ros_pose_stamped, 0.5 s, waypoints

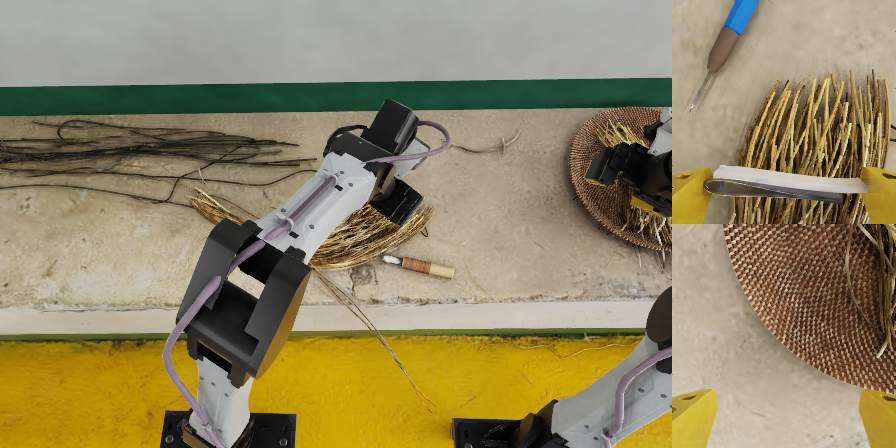R 402 -398 110, 24 9 -97, -41 -89 -18, 74. L 408 -16 68, 27 -24 -93, -65 -76 1, 77. Camera 61 59 787, 37 1 -93, 2 -100 0
right_pose: {position: {x: 0.4024, y: -0.3976, z: 0.1102}, orientation: {x: -0.967, y: 0.222, z: -0.106, w: 0.069}}
right_gripper: {position: 0.0743}
left_pose: {position: {x: 0.4075, y: -0.0163, z: 0.0676}, orientation: {x: 0.923, y: -0.337, z: 0.174, w: 0.069}}
left_gripper: {position: 0.0772}

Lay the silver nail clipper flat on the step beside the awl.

right_pose: {position: {x: 0.3677, y: -0.3246, z: 0.1035}, orientation: {x: -0.910, y: 0.404, z: -0.039, w: 0.083}}
right_gripper: {position: 0.0688}
left_pose: {position: {x: 0.4692, y: 0.0292, z: 0.0807}, orientation: {x: 0.866, y: -0.454, z: 0.185, w: 0.101}}
left_gripper: {position: 0.0364}
